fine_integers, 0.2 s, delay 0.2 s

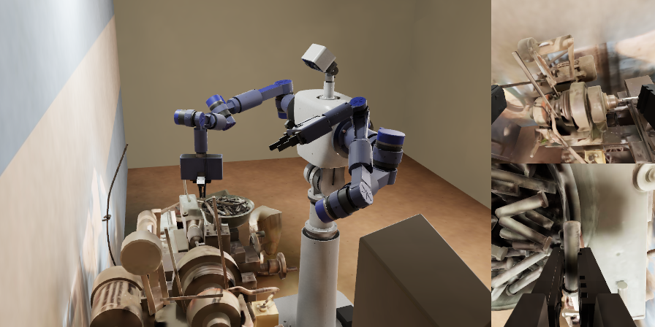R 520 37 255, 0 0 -100, 94 -35 0, 7. L 384 399 533, 92 0 -38, -12 -95 -29, 82. Camera 947 1680 990, -32 -88 -34, -94 34 0
52013,3737,25509,-25848,-17854,64,714,38379,39921,53285,-24447,3872,-16346,8179

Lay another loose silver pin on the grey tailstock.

55527,-625,23565,-23540,-20701,26,0,38404,39900,53262,-24461,3875,-16337,8179
